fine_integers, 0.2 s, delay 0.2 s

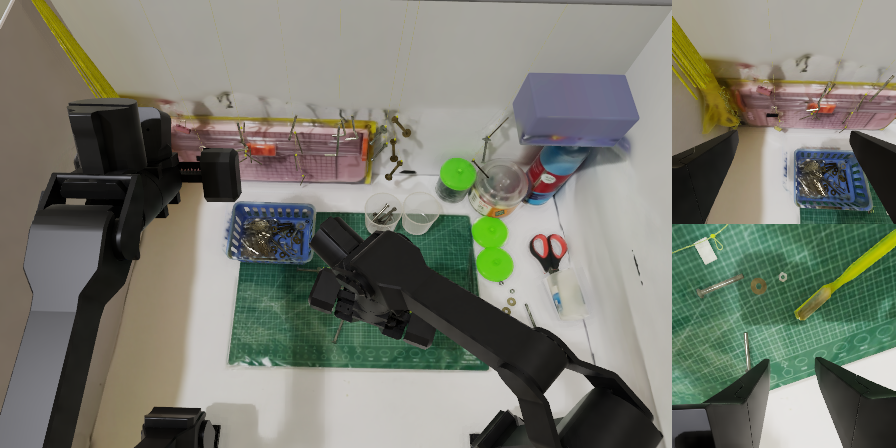R 193 -37 80, -2 -1 -100, -32 -95 2, 32. L 352 233 291, 77 2 -64, 2 -100 0, 86. Camera 24 14 790, 43 1 -90, 3 -100 0
19321,-3710,7967,30860,-5124,-214,3242,35238,23317,29064,-28381,-347,-13245,8600

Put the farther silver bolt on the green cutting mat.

21451,-13617,10306,31067,-4349,-122,5145,35245,23294,29088,-28379,-335,-13256,8600
